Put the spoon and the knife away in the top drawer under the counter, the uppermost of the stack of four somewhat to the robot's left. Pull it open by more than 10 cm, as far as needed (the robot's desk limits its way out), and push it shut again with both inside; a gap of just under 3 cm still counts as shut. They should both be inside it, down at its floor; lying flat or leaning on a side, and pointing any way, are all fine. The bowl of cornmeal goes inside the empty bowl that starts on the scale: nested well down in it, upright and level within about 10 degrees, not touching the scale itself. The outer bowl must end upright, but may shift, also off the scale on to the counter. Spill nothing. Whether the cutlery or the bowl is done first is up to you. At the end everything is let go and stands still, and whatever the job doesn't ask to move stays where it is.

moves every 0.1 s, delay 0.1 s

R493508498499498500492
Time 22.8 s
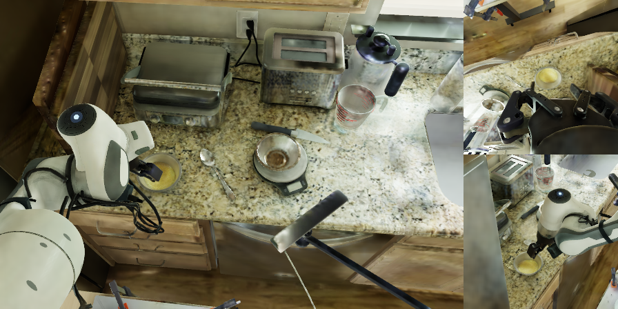C559 R442715365507598520407499537087e447608241

R486517495498497499492
R473532492496495499479
R467539491495494499486
R462544490494493498470
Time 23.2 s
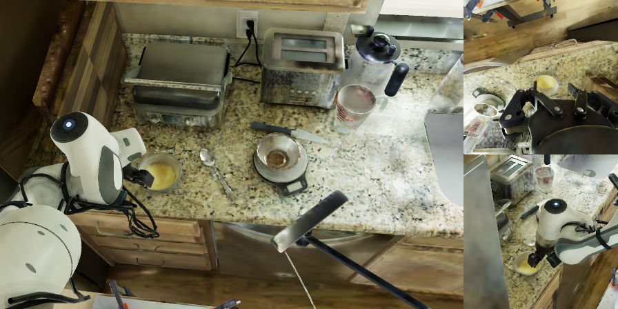C559 R434724362507598516405502531072e447607246

R463544490494492498481
R462544490495492498466
R462545491495493499474
R463545491495493498467
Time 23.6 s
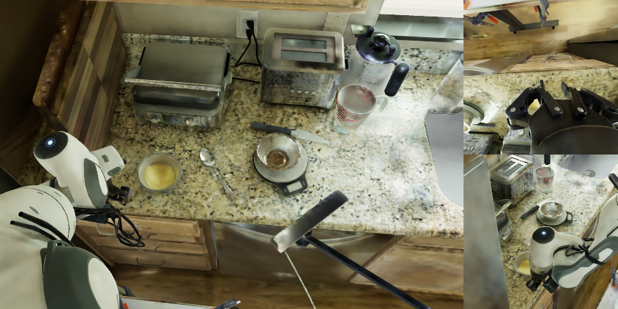C559 R419742356509599508402507519043e446606264

R464545492495493498477
R469543494499494497472
R472542494503494497482
R482535497510496497486
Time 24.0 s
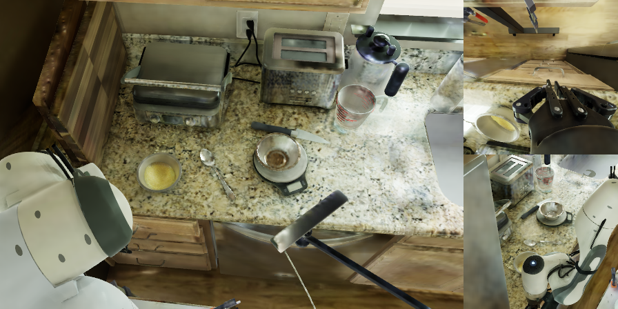C559 R405761352511599504401511508011e445610286

R492520500509499499492
R497516502510499499500
R498512501507499499500
R496518499511499498500
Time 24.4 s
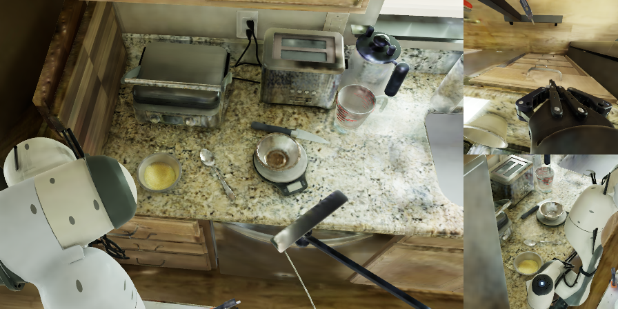C559 R401770351513598516401513506000e443614297

R499518503514499498500
R499517502514500498500
R499515500509500499500
R499504504505500500500
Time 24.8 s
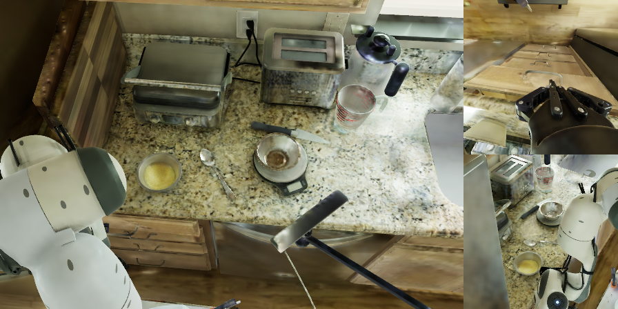C559 R400777350516594531401514508000e439618302

R500500503
hold
hold
hold
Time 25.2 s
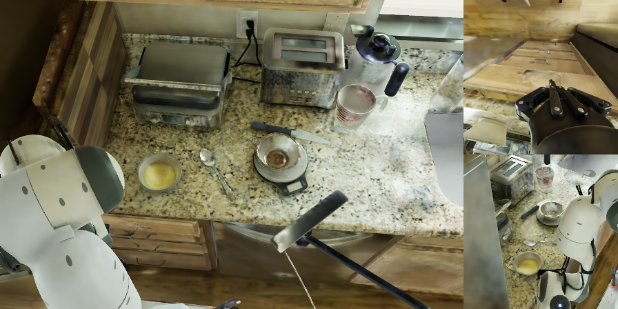C559 R400778351516593534401514508000e437619304

R501508504
R501517507
R501526510
R500526511
R500518507
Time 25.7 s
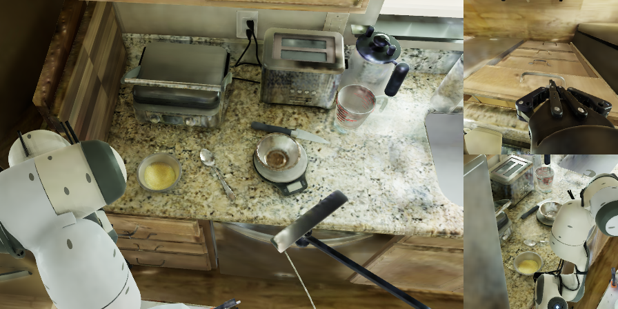C559 R401785354516593534401514508000e436623309

R500512501
R499506492
R498504485
R497503472497500500500
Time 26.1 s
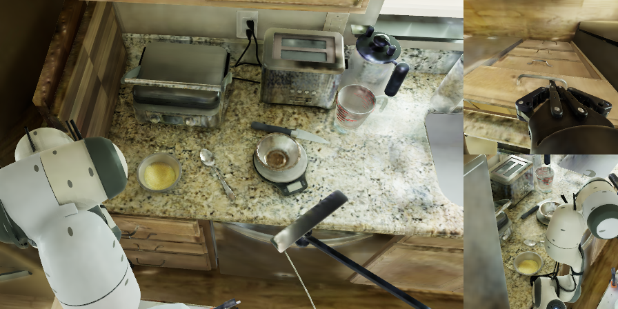C559 R401789354516592535401514508000e435627313

R496503462495500501500
R496503453492501502500
R496503449491501504500
R496502448490501504500
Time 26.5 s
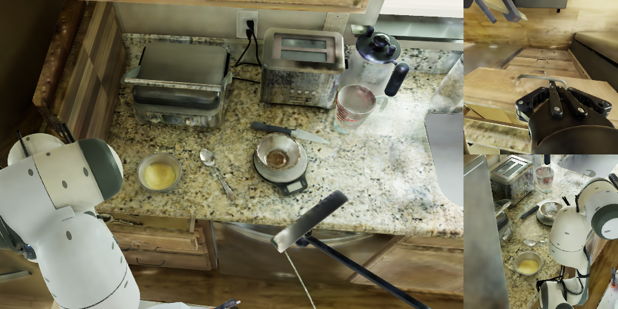C559 R399790340514595528401512508000e434625311

R496501449490502504500
R497501455491502503500
R497501460493501503500
R498501471495501502500
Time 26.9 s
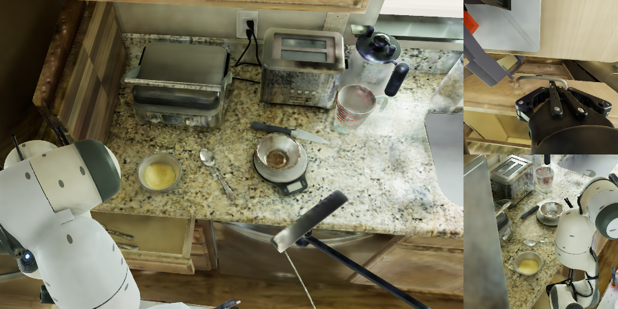C559 R398790321509598516401508508000e434624309

R499500479496500502500
R499500490
R500500496
hold
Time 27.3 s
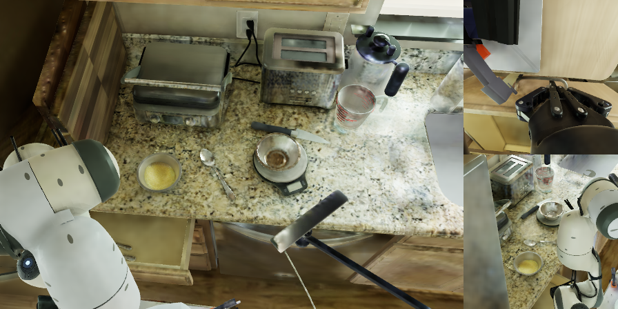C559 R397790314507599511401506508000e434624309

hold
R500489500500500497500
R499478502500500495500
R502462502502504495500
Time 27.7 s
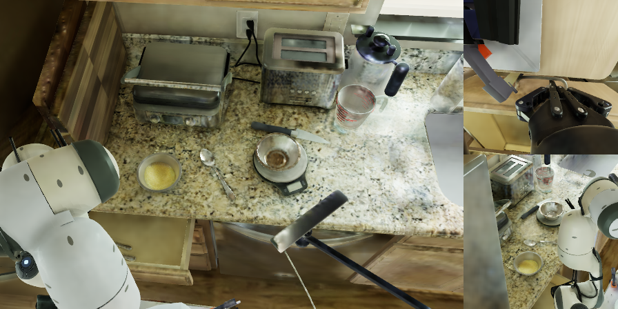C559 R397788315509599511401508508000e434622306

R506456499503507497500
R513456500502507499500
R514458504502507500500
R519463516500503500514
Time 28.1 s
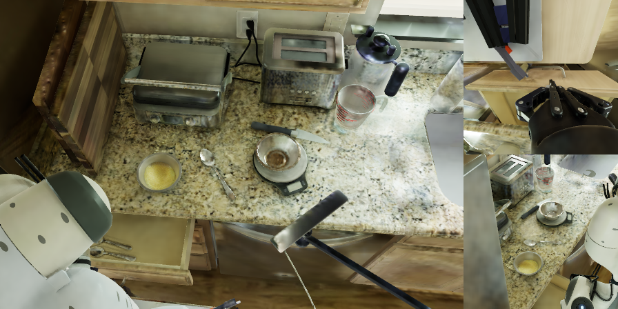C559 R400771316513598514402511517000e440610282

R523466525499499500500e517491443
R530468540497495499508e521495465
R533471546497492499500
R533475547496492499504
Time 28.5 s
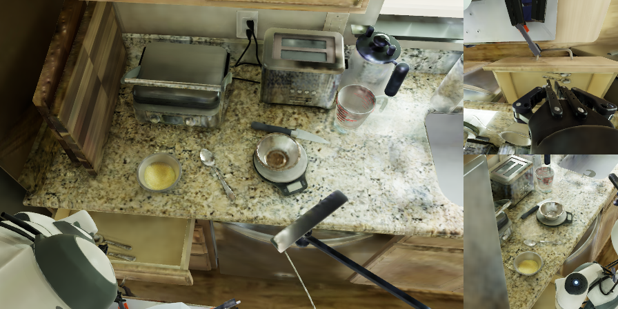C559 R410758328514598514402512514012e447606262

R532475547496492500506
R532473546496492499509
R532474546497492499500
R533477544497491499510
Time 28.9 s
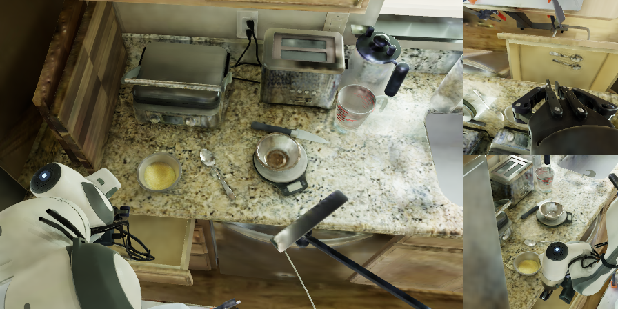C559 R423747348513599511401513502019e452605262

R534480542497491500506
R535483539497492500510
R536484538497491501505
R539488533497491501509
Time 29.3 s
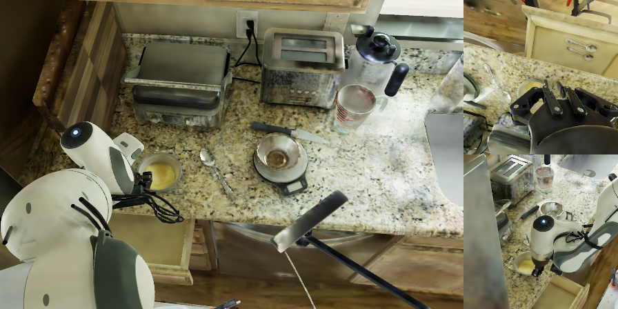C559 R438738366513599509402514488030e455605267

R541491531498491502505
R544497525499490503500
R545501522499489504500
R551509514500489504500
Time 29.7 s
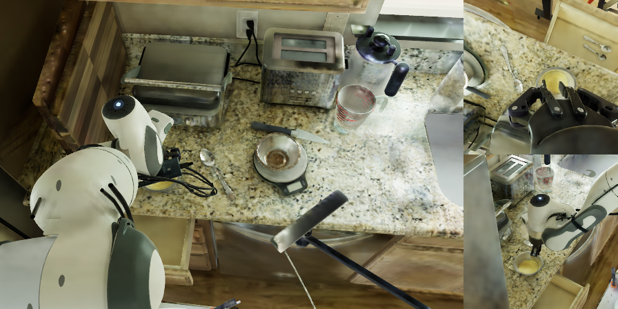C559 R456735377509599508404511474037e457606273

R553513510500488505500
R552517504501489506500
R550516504501489506500
R540514504501491505500
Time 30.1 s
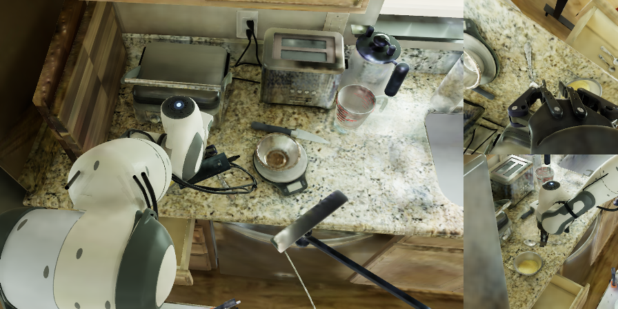C559 R478741380501600509409505458037e459607281

R534512504501493504500
R523508503501494503500
R517506501500496502500
R507502501
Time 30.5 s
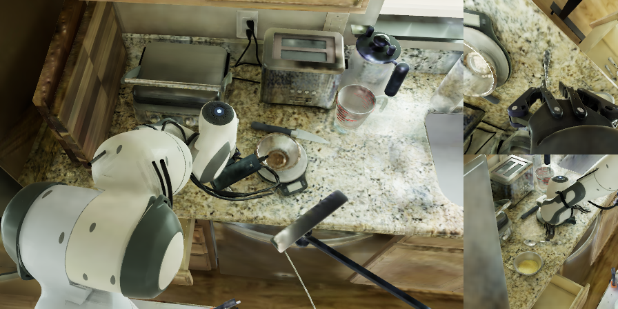C559 R491745381495599510414501450037e461609287

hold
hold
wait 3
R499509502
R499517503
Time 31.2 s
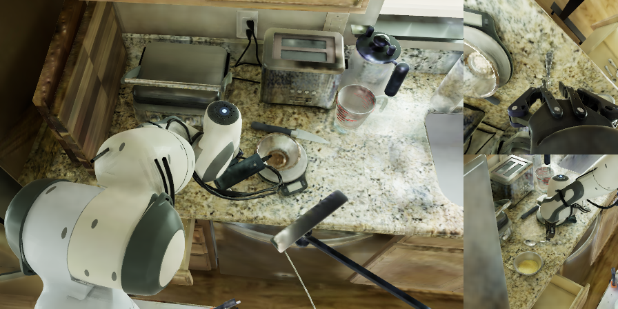C559 R492746381494599510414500449037e461610289

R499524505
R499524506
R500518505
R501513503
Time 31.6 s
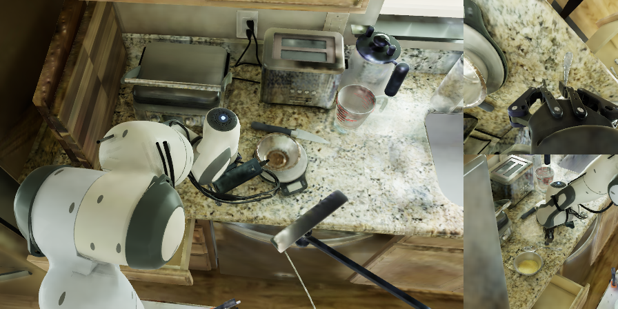C559 R491755383494599509414500449037e461613296

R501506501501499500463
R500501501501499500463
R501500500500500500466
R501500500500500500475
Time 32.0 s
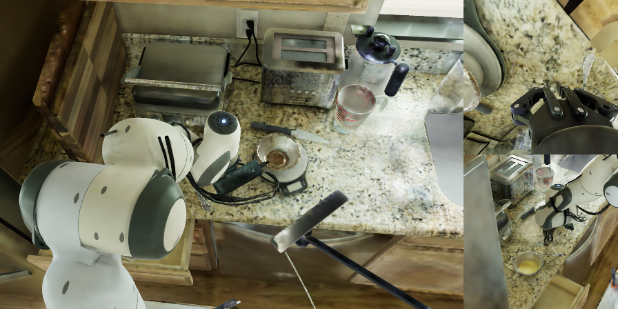C559 R491757383494599510415500448020e461614299

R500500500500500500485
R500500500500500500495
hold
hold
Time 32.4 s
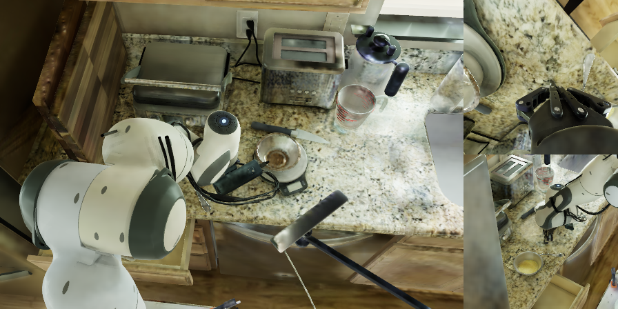C559 R491757383494599510415500448000e461614298

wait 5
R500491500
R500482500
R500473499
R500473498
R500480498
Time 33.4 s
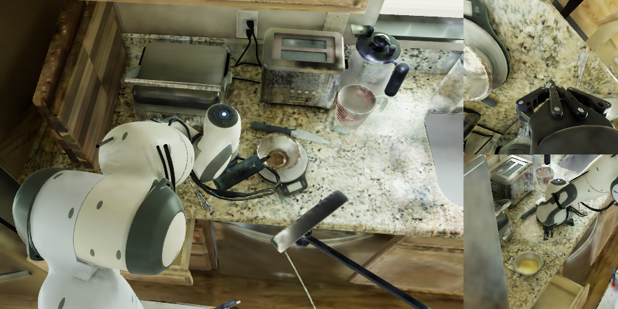C559 R492749384494599510415500448000e461612293

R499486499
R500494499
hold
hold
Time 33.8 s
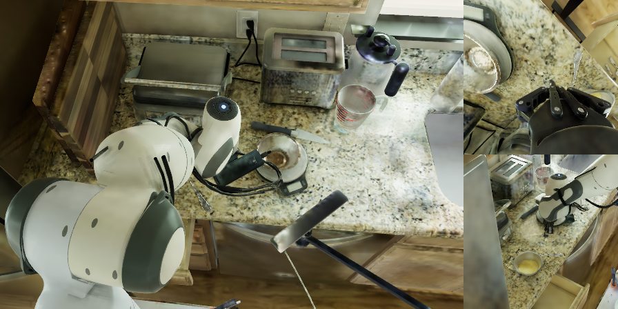C559 R491744384494599510414500448000e461610289

hold
R491503495500500500514
R483504490500500500508
R476504486500499500517
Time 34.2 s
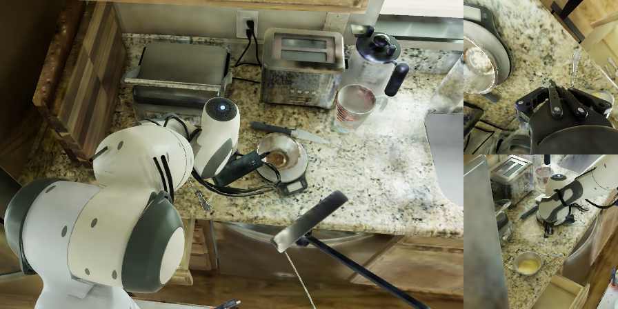C559 R489745382494599510415500448007e461610288

R475503485500499500508
R476504485501499500520
R476505485501499500511
R479506487501500500517
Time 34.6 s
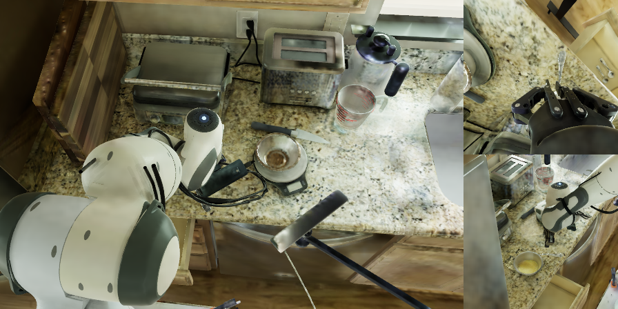C559 R479747376493599509415499447025e460608284

R483506491500500500507
R491514497500500500506
R496521501
R499523504
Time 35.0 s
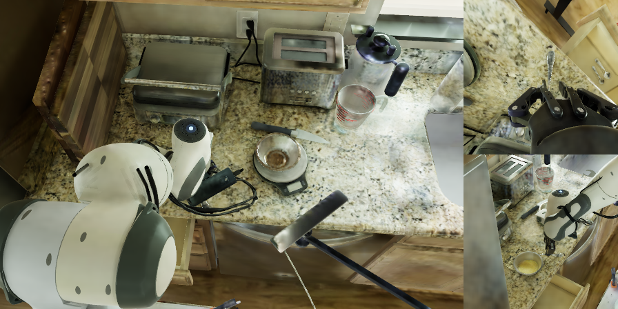C559 R474751373493599509415499447037e459608283

R498518504
R498506503501500500464
R500501501501500500464
R500499500500500500466
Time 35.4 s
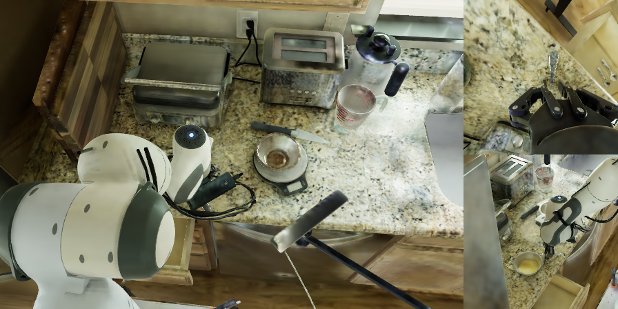C559 R473757374494599510415500447029e457610290

R500500500500500500476
R500500500500500500486
R500499500500500500493
R500499500500500500493
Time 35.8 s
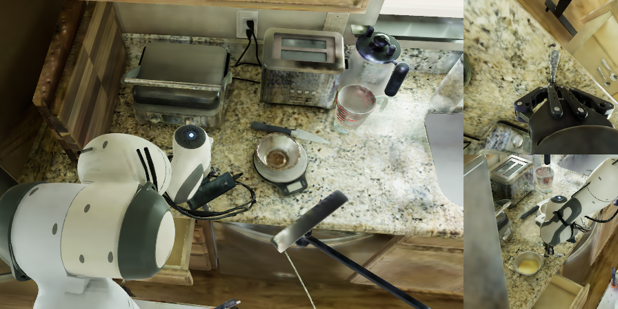C559 R473757374494599510415500447008e458610290

R500500500500500500493
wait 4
R509495506
R519491512
R521481513
R515476509
R504467503
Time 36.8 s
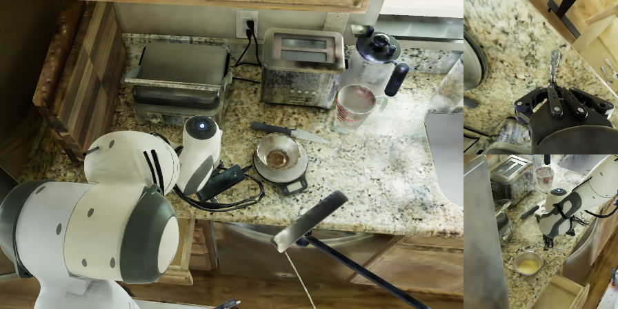C559 R480752378494599510415500447008e459610288

R501461500
R501468498
R500477499
R500493500
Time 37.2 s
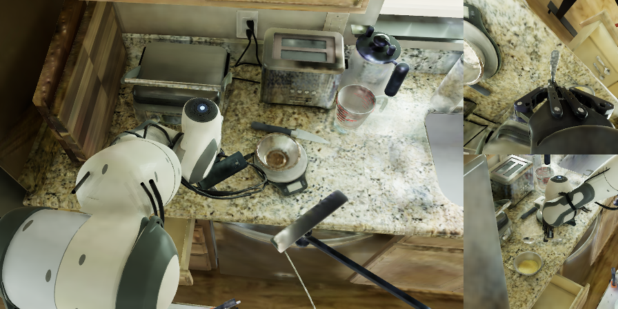C559 R480738378493599510415500447008e460607278

R500498501
hold
hold
R490499495500497500493
R480498490500495500493
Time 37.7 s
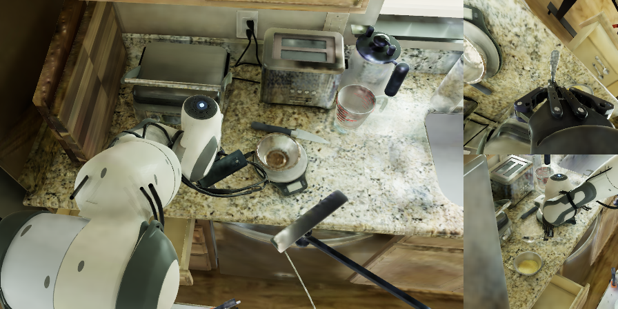C559 R480737378494599509416500446008e460606276

R462496480500491500493
R454495475500488499493
R448496470499486498493
R449498469499486498493
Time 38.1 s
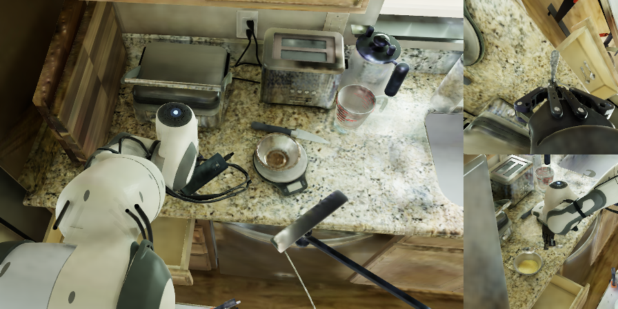C559 R464736370493599508425500434008e460605268

R452503466498486497493
R456508464498485497493
R462516461497484495493
R466521459497484494493
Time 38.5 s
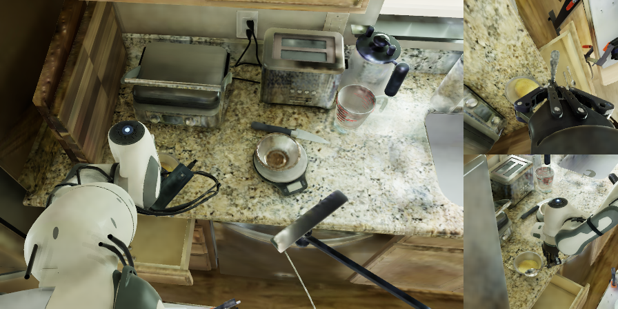C559 R445738355497600503442500418008e459605258

R473528463498486494493
R477532469499489496493
R484537478499493497493
R487540484499495498493
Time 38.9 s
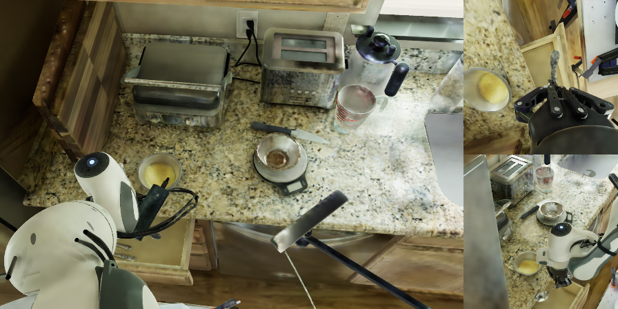C559 R434750340504600499459501409008e456605260

R490543490
R493545493500500500493
R495543497500503501493
R496540500501504502493
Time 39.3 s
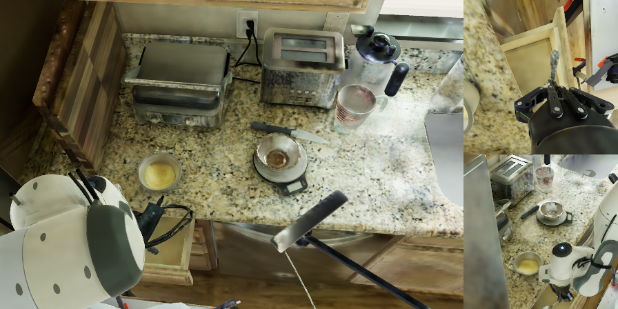C559 R430768335505600498461500408008e450608279

R497534506502509503493
R498532507503514503493
R498530511504516504493
R497529511504517505493
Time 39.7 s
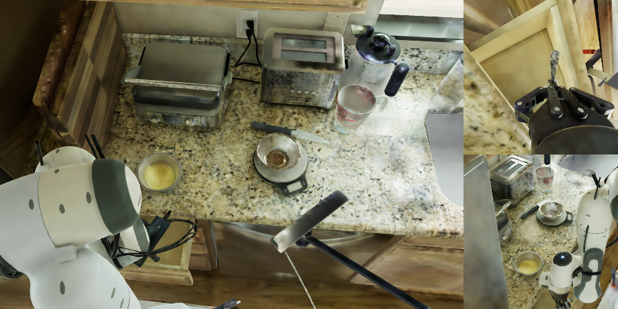C559 R429782337501600500447501415008e444616300

R499526510504516505493
R499524510504515504493
R498517508503511503493
R497513505502508502493
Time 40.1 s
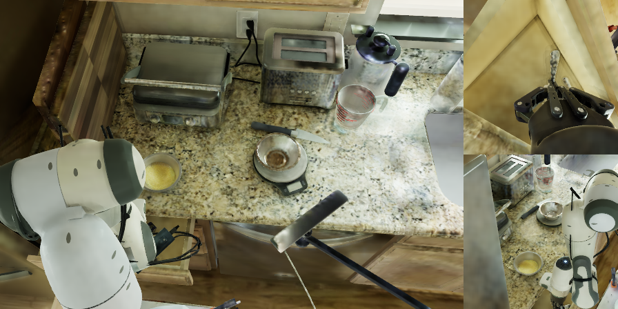C559 R429793341495600506429501430008e442626315

R500504504501504501493
hold
R499499500500500500515
R500499500500500500515
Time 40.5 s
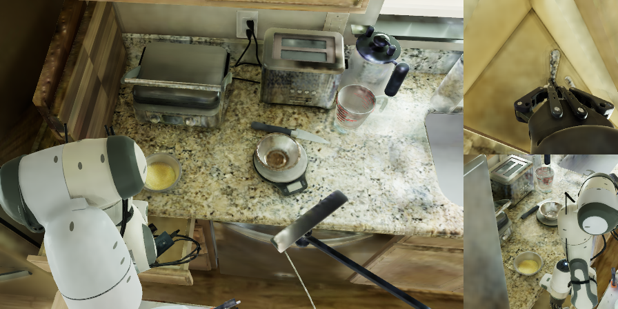C559 R429795342495600507425501433008e441629318

R500499500500500500515
R501500500500500500505
hold
hold
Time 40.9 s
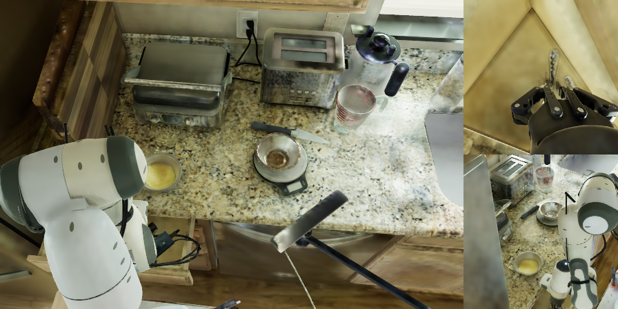C559 R429795342494600507425501434022e441629317

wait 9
R499488498499500499500
R499476496498501498500
R499458492497502497500
R499450490496502497500
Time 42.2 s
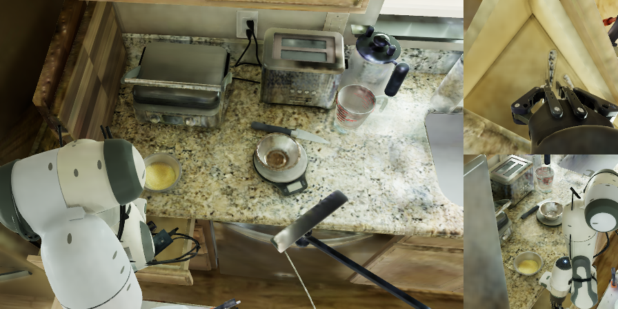C559 R429789341496600506425501434022e443623310

R500448489496502497500
R502449490496502497500
R505455494497505497500
R507459499497507497500
